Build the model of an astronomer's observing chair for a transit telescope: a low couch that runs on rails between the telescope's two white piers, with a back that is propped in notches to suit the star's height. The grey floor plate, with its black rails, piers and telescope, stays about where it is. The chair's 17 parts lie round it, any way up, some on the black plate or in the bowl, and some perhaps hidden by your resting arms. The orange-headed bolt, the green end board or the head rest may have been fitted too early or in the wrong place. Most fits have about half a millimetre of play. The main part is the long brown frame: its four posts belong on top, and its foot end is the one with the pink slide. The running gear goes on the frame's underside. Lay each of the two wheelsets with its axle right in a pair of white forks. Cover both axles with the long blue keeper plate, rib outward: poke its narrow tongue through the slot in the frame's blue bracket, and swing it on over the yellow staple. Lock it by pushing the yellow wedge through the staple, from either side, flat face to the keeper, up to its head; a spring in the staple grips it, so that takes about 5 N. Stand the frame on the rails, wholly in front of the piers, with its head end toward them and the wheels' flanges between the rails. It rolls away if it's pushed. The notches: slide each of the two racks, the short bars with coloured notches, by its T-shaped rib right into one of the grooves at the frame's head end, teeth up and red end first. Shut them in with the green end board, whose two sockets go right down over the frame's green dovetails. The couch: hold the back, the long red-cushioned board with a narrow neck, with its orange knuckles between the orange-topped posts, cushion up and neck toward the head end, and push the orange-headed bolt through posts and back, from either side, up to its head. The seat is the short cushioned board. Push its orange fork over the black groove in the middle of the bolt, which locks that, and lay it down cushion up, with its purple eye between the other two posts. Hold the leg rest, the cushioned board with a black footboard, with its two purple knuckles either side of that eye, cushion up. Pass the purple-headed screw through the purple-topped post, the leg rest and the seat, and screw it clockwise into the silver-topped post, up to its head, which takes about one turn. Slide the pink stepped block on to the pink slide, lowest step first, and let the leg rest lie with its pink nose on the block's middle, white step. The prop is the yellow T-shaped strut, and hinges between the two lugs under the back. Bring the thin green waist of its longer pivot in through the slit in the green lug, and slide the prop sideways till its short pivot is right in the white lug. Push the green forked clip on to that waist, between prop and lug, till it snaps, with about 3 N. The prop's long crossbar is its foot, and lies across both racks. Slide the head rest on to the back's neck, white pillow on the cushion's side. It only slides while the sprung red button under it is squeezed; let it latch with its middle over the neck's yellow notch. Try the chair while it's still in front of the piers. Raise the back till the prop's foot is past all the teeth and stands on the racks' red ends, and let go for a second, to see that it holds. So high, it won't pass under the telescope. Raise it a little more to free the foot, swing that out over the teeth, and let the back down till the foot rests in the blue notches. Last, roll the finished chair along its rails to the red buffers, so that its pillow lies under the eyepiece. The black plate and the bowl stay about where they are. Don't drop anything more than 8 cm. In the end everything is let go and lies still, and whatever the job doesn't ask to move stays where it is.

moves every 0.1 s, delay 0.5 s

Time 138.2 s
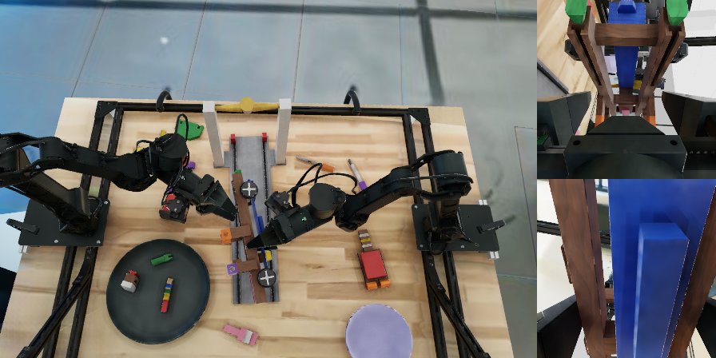C567 R494713301411498455491599514068 L488710319582516446511401487079

hold
L503500498
L506502497
L507502496
L506502497
L505502497
L505500498
L505500497
L504500498
L504501497
L504501497
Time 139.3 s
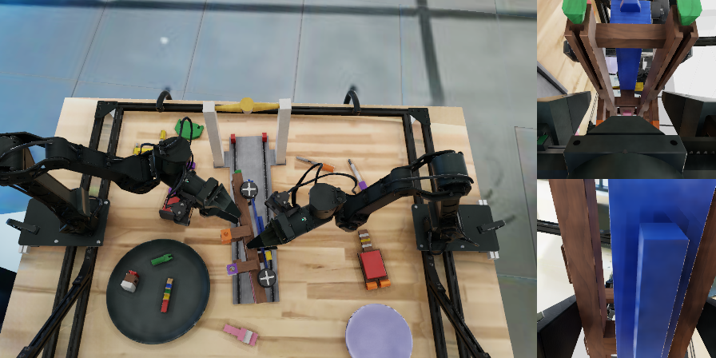C567 R494713301411498455491599514068 L490711317582516445511401487079

L505501498
L505500498
L505500497
L504501497
L505501498
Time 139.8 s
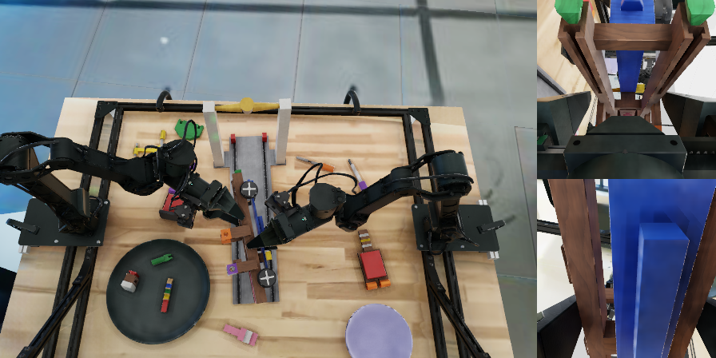C567 R494713301411498455491599514068 L492712316582516445511401486079

L504500498
L502500499500500499460
L501500500500500499460
L500501500500500500460
L500501500500500501460
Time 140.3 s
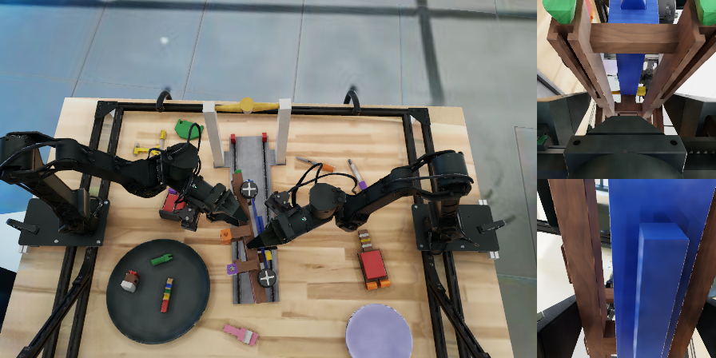C567 R494713301411498455491599514068 L494712315582517445511402486079

L501500500500500500460
L500501500
hold
hold
hold
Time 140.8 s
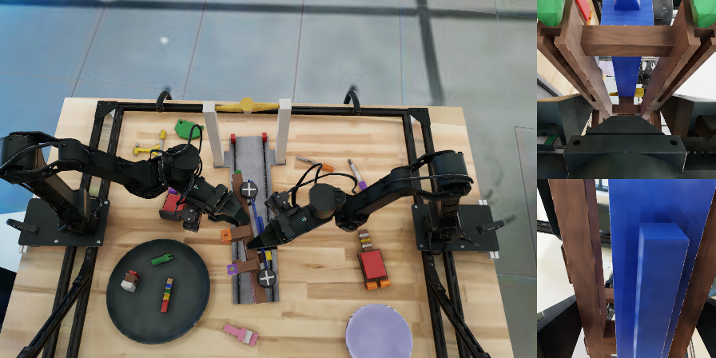C567 R494713301411498455491599514068 L495712314582516445510401486068

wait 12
R500500501500500500514
R500500500500500500512
R500500499500500500510
L501498501
R500503501
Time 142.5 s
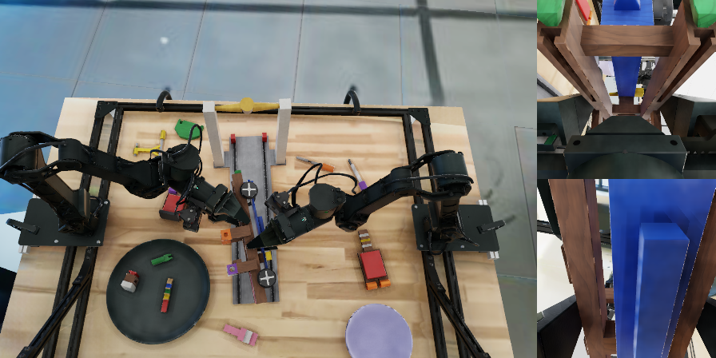C567 R494713301411499455491599514068 L495712314582516445510401486068

R500502501
R500502501
R500502500
R500503500
R500503500
hold
hold
R500502501
R500502500
hold
hold
hold
hold
R501502500
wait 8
R511501506
R522502512
R529500513504500501500
R531498510507499502500
R532494505513498504500
R532493503517497506500
